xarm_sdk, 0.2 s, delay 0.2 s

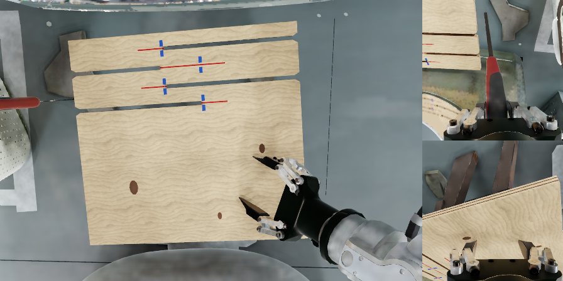R 371 -121 222, 23 63 -74, -94 34 -1, 65. L 501 198 371, 64 -8 -77, -2 99 -12, 31. Camera 529 -159 954, -13 13 -98, -4 -99 -12
right.set_servo_cartesian([370.7, -121.1, 221.6, -179.6, 41.9, -109.3])
right.set_gripper_position(570)
left.set_servo_cartesian([500.7, 198.0, 371.1, -170.8, 39.1, -172.8])
left.set_gripper_position(271)

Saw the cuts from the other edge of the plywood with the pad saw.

right.set_servo_cartesian([368.7, -126.3, 215.8, -179.6, 40.8, -109.4])
right.set_gripper_position(566)
left.set_servo_cartesian([534.5, 200.1, 393.8, -170.7, 39.8, -172.5])
left.set_gripper_position(0)
